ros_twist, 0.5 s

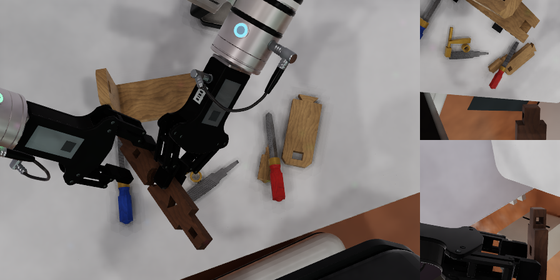R 247 56 318, -53 76 -38, -23 -57 -79, 12. L 284 84 308, -40 -59 -71, 38 -80 46, 42. Camera 163 46 923, 17 -7 -98, -41 -91 0

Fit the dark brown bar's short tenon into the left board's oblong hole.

right_twist: {linear: {x: 0.000, y: 0.000, z: 0.000}, angular: {x: 0.00, y: 0.00, z: 0.00}}
right_gripper: {position: 0.000}
left_twist: {linear: {x: -0.006, y: -0.011, z: -0.013}, angular: {x: 0.00, y: 0.00, z: 0.00}}
left_gripper: {position: 0.043}
